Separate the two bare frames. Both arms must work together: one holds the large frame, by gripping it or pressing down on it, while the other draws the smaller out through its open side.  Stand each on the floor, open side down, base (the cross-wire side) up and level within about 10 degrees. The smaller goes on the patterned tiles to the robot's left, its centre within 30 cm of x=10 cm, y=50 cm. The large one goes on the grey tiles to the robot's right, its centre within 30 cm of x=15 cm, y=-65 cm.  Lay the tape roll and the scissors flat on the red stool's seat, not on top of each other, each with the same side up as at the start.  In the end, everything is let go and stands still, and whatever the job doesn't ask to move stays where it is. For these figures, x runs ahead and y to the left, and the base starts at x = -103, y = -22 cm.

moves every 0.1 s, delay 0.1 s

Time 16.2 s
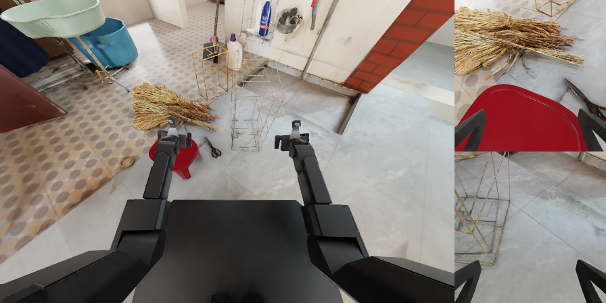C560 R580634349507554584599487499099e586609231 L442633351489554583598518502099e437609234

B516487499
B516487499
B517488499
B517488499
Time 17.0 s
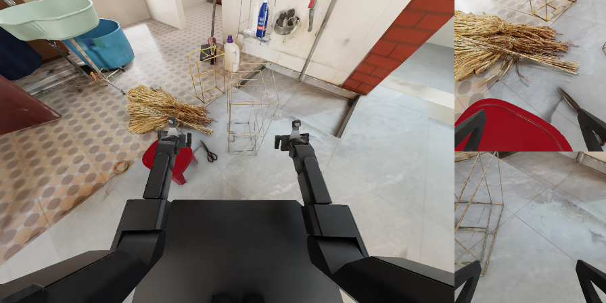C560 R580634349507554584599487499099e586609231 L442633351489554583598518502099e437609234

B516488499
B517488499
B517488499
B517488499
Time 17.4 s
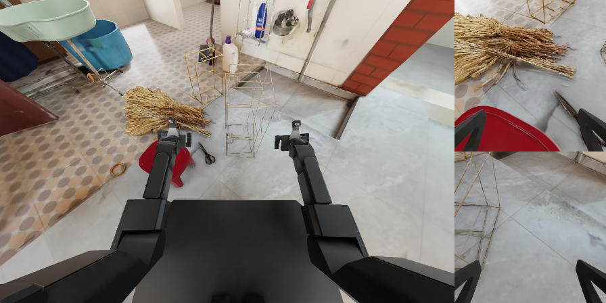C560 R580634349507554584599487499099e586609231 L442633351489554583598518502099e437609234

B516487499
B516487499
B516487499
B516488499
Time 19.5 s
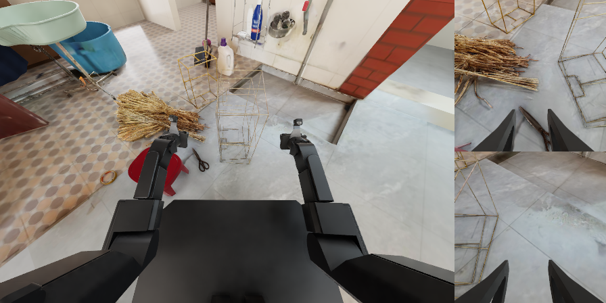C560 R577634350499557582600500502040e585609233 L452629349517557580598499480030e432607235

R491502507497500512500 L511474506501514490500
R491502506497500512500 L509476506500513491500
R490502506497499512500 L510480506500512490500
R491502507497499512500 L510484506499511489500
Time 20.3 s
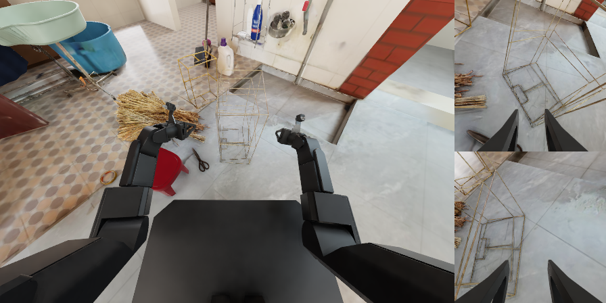C560 R571634354477559577595532503040e583609238 L466614349561546565579466450028e426603242

R491502507498500512500 L510489505494496482500
R490504505496500512500 L511489505493495482500
R489502506497499513500 L510489504493495482500
R490501507497499513500 L510488503494495482500
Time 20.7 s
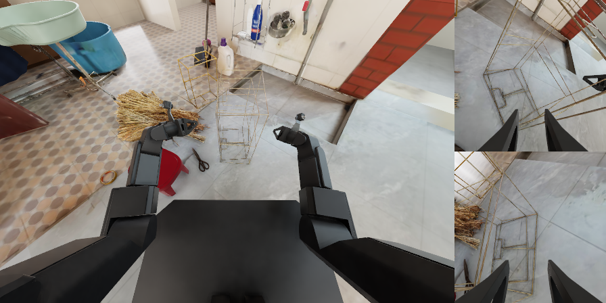C560 R567633356465556575587549504040e582609242 L470610349568535564569439460028e433606242

R491503507496499512500 L511489502494495482500
R490502507497499512500 L512486502494496482500
R488502507497499512500 L511486502494496483500
R489502506497499513500 L510486501494495483500
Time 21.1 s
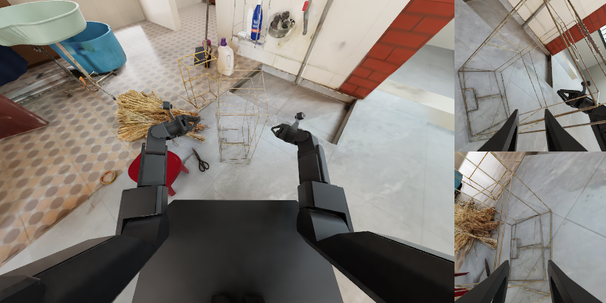C560 R565633358456554572579561503040e581608245 L473606350571526565555422471028e440608242

R489502506497499513500 L511486501494495482500
R490503506497500512500 L512487500495495482500
R489502506497499512500 L512489499494495482500
R487502506496499513500 L511490498493496482500
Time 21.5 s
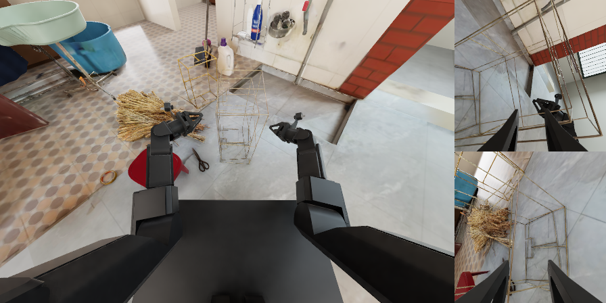C560 R562633360446548570568573502040e579608248 L478601351571515568536408482028e449610242

R492502505498500508500 L506493498497498489500
R492502504498500507500 L505494499497497491500e504501496
R491503503497499508500 L504494499495497489500e503501495
R491501505498499508500 L508495497496498491500
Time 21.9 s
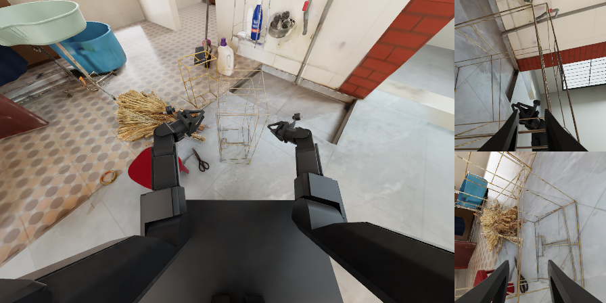C560 R559633361440544567559581500040e578607251 L480598351570506571517402492028e455611241

R493501504499500506500 L506496499499499494500
R493501503499500506500 L508495498499499493500e502501497
R492501503498499507500 L504497499496497491500e499501496
R491501504498499507500 L508497497496498492500
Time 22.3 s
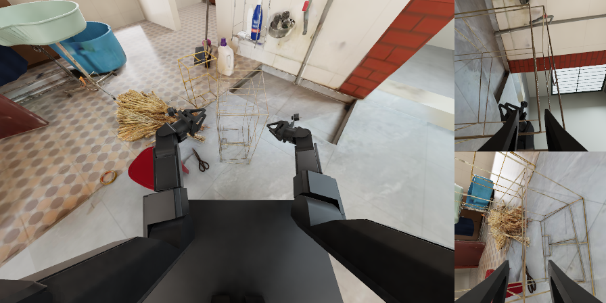C560 R558633362437541566553585499040e577607253 L482596351569501573507400495028e457611240

R492500504499500507500 L507495498497499492500
R493501502499500505500 L505496499499499494500
R494502501 L502498500e498500499
R495500502 Le494500499
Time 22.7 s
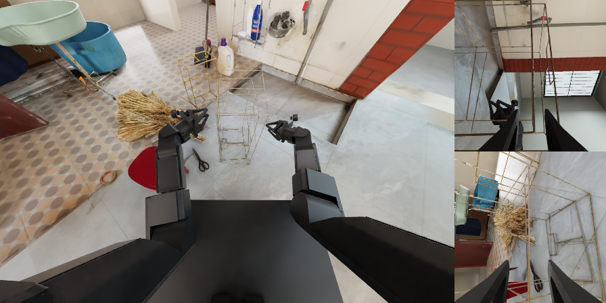C560 R557633363435538566549587498040e577606254 L484595351568498574499400499028e459611239

R496499502 L501502498
R496499502 L500502498
R496500501 L500502499
R496500501
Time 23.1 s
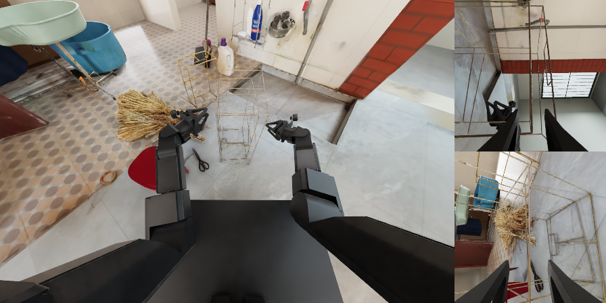C560 R556633363434537566548588498040e577606254 L484595351567498574498400499028e458611239

R498500500
hold
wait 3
R489507509 L508501511
R480513517 L517500522499499499500
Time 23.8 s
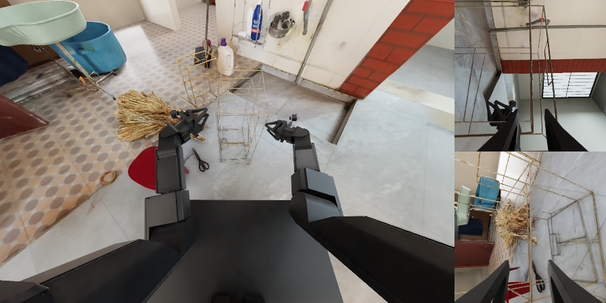C560 R556633364434536566547588498040e576606255 L484595351567498574498400499028e458611240

R478515515 L519501523
R478516511 L519495523e497495524
R483517509 L518498520e493495520
R484515509 L516500517
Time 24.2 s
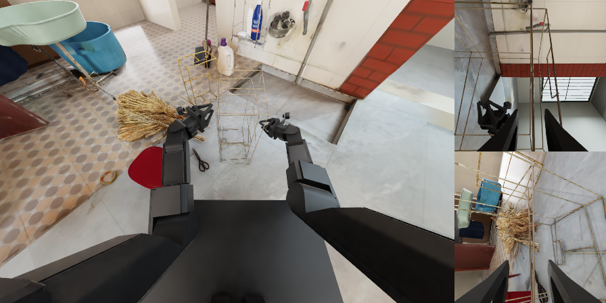C560 R549636371435535567546589499040e574603262 L490595358566498575497400500028e459610245

R485512507 L508499517
R488511505 L509497515
R490510503 L509497512e494496513
R492509502 L508497510e491496512
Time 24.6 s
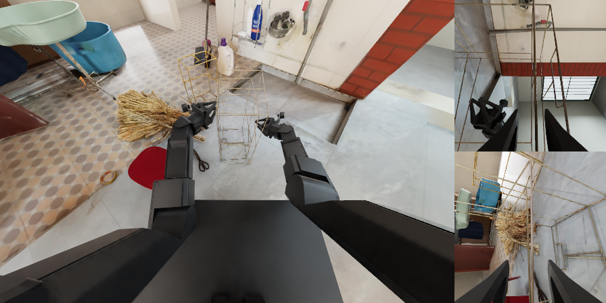C560 R545639374434535567546589498040e574601267 L494595362566498575497400500028e458609249

R492507502 L507498509
R493506502 L502498510
R493506502 L505496509
R493507502 L506496510
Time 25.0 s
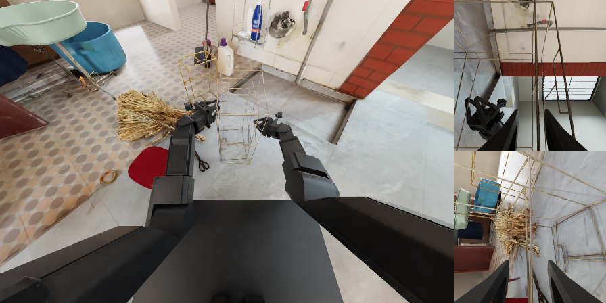C560 R543640376434535567546589498040e574599270 L496596364566499575498400500028e456608252

R494506501 L506496508e492496510
R496505499 L504496507e491497508
R498504498 L501498504
R498504498 L499497505
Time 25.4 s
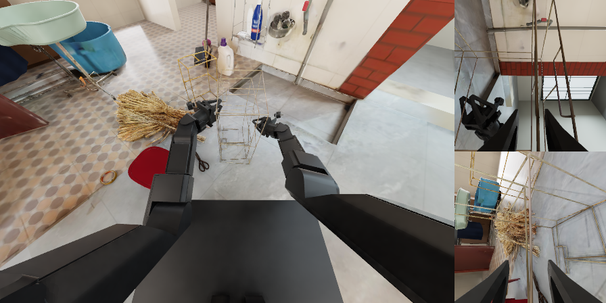C560 R542641377434536566546589498040e574598272 L498596365567498574497400501028e454607253

R498503498 L499496506
R499502499 L499496505
R499502499 L499497504
L500499502
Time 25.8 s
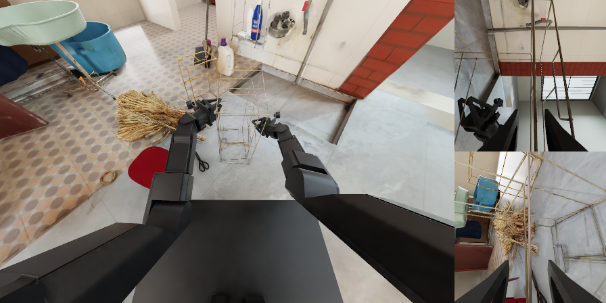C560 R541642377434536566547588498040e574598272 L498595366567498574497400500028e454607254

hold
hold
hold
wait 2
R500501500500501500460 L499500500500500500472
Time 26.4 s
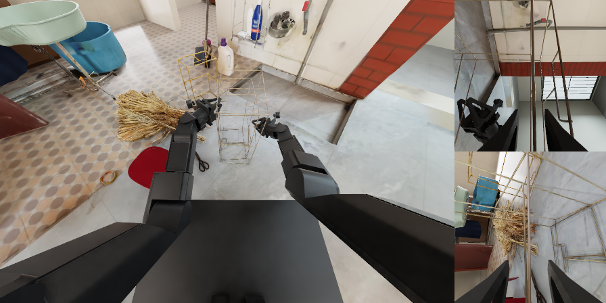C560 R541642376434537566547588498040e574598272 L498595366567498574498400500028e454607254

R500500500501501500460 L499500500500500500472
R499500499501500500476 L499500500500500500487
L500502499
L500502499
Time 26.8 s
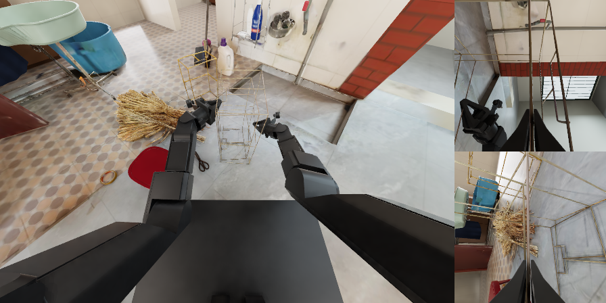C560 R541642377434536566547588498004e574598272 L497594366567498574498400499004e454607255

L500502499
R500497500 L498496499
R500497500 L495491499
R502495500 L492486499
R504494500 L490483499
R518493500 L498483497
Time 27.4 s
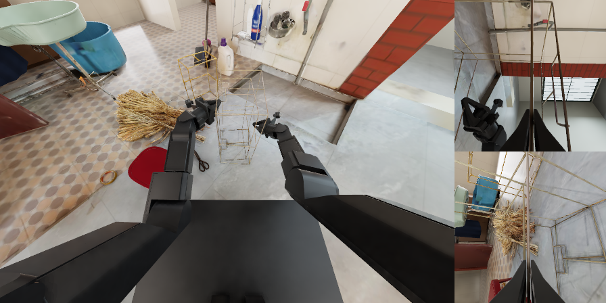C560 R541642376434537565547588498004e574598271 L496594366567501575498400503004e454607255

R530494499 L509483495503499499496e497500499
R544496498 L523485493503500499496e503501499
R555496498501503499496 L534488489504503500496
R556496499501504499496 L532490490503502500496
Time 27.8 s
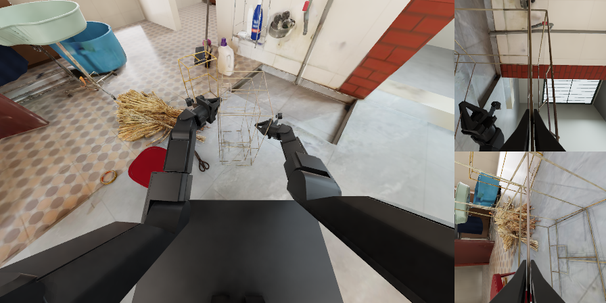C560 R546641374432536563546589499005e577599270 L499591365565501576498400503004e454607255

R552497498501503500496 L535491489
R548498496 L537490489503501498496
R547500497 L534491489503501498496e506501499
R546499499500503499496 L527490490503501499496e499500501
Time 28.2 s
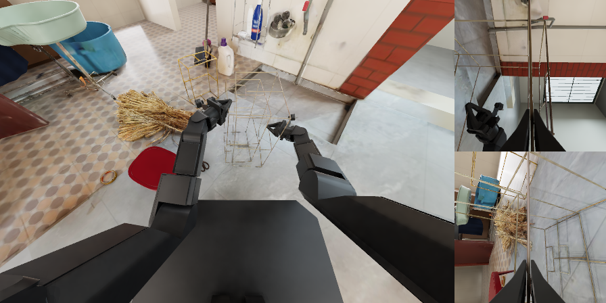C560 R561641371432536564546589500005e585598269 L510592363565501576498400503004e458608254

R544499499500503499496 L522490489503503499496
R534500500 L503491493503501499496
R525501502 L493490495
R516501501 L479491494e476500497
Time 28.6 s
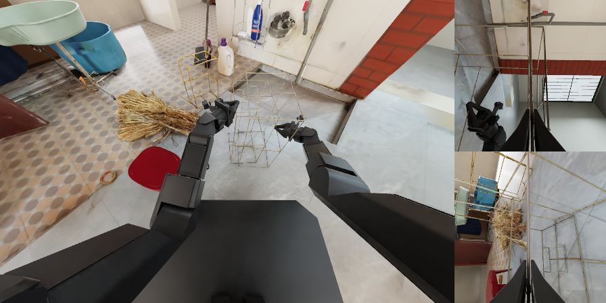C560 R572642371432536564547588500004e591595270 L515591361566500575498400502004e457607254

R514501500 L466491494e468499495
R514501500 L474493496503500502496
R513501500 L478492495
R514501500 L475490493502502498496
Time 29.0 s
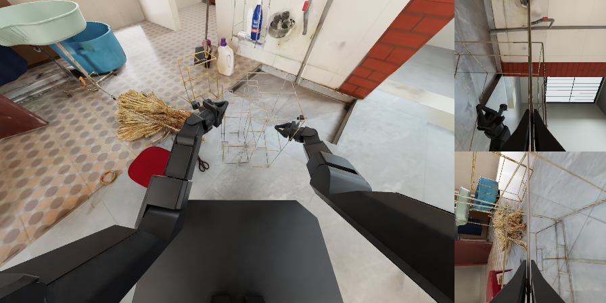C560 R572642371432536564547588500004e592594270 L504592360566501575499400502004e448607252

R512500500 L468491494
R509500500 L459492497
R504500500 L462491496
L470491495
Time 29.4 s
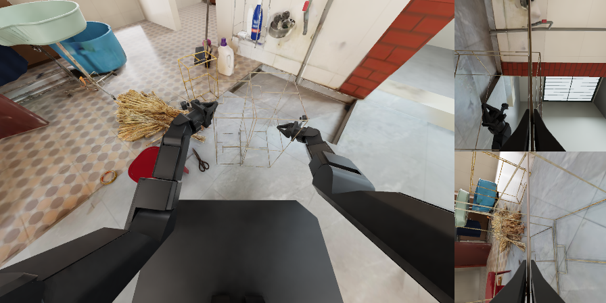C560 R575642371433536565547588499004e593594270 L491592360566501575498400502004e441606250

L473485495
L476478495
L482466496504500499496
L489461497504500499496
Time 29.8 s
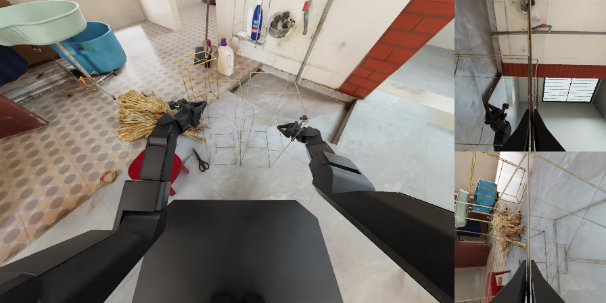C560 R575642371433536565547588499004e593594270 L480589359565503576499400505004e436605249

L496459496505501499496
L499466499505501499496e502499507
L499467500506501499496e502499508
L499471500504500499496
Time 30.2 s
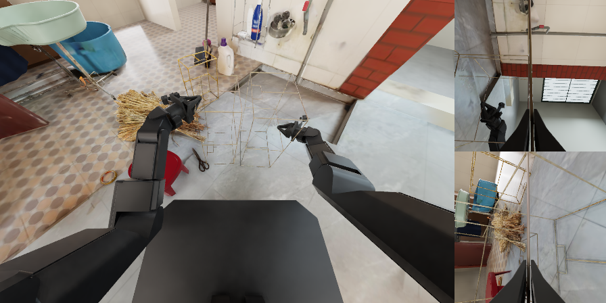C560 R575642371433536565547588499004e593594270 L478582358566502576498400505004e434604250

L502471498504501500496
L501470499506501500496
L501472499506501499496
L501475499504501499496
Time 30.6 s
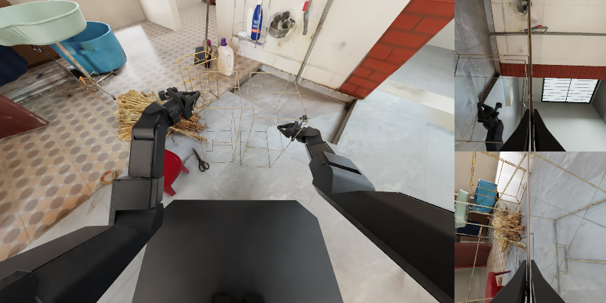C560 R575642371433536565547588499004e593594270 L478578358566502575498400504004e434604251

L501477498504501499496
L501475498505501499496
L500476499505501499496
L500479499505500499496
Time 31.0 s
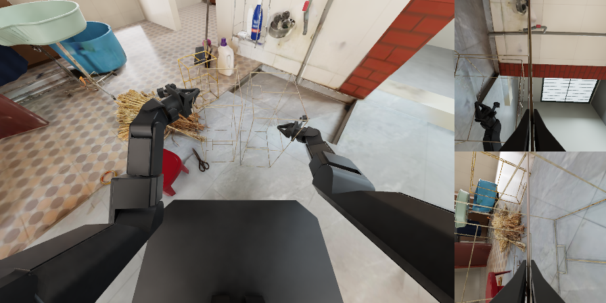C560 R575642371433536565547588499004e593594270 L478575358566502575498400504004e434603252

L500482499504500499496
L501484498504501499496
L501484498504501499496
L501485498504501499496
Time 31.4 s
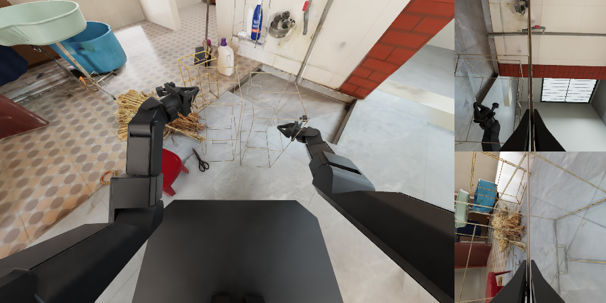C560 R575642371433536565547588499004e593594270 L478574358566502575498400504004e434603253

L501485498504501499496
L500488499
L500493500
L500497500
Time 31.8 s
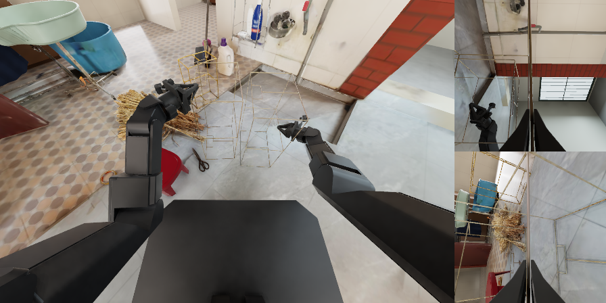C560 R575642371433536565547588499004e593594270 L478571358566499575497400501004e434603254

hold
hold
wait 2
R497487501499500494496 L488491496500498500496
R494474502499500488496 L475481492500496500496
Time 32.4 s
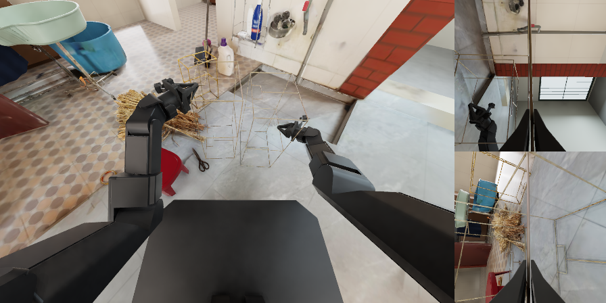C560 R577641371435540565548587495005e592595268 L478570357566499575496400502004e432602253

R489459503504498481496 L462470488502494501496
R481452507504497480496 L459467486502494501496
R481455509504497482496 L464469487502495501496
R485461509505498485496 L468472490502495501496
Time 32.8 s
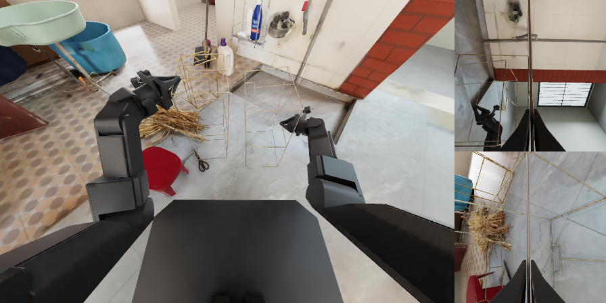C560 R576632371446555563566574492005e589599263 L464560353561499579497400502004e427601252

R486470506504498486496 L473477491501495501496
R484475505503497486496 L472480490501495501496
R483478505502497486496 L470481490501495500496
R484481505502498488496 L469482491501495500496e493497499
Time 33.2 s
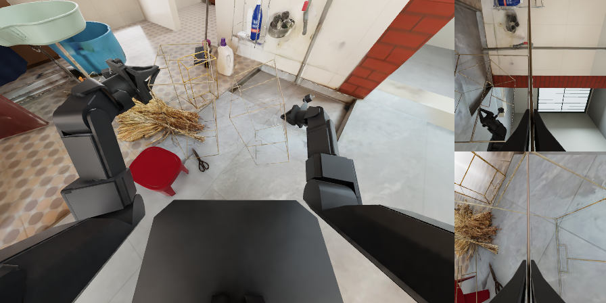C560 R574624372459566563582557493005e587600264 L451551348556499583497400501004e421598251

R483482505503498488496 L469485490501496501496
R484482506503498486496 L467488490501495501496
R484482507502497487496 L466492491500494501496
R483484507502497488496 L467496489500495500496
